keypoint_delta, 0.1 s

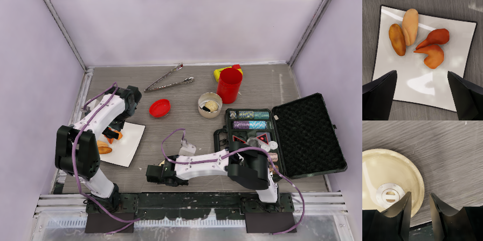R -23 935 278, 17 86 49, 94 1 -33, 24. L -315 826 445, -70 71 7, 10 -1 100, 69. Camera 971, -2 87 50, 100 3 0

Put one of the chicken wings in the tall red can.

R500509503509500500501498503 L500500500500500504500500495
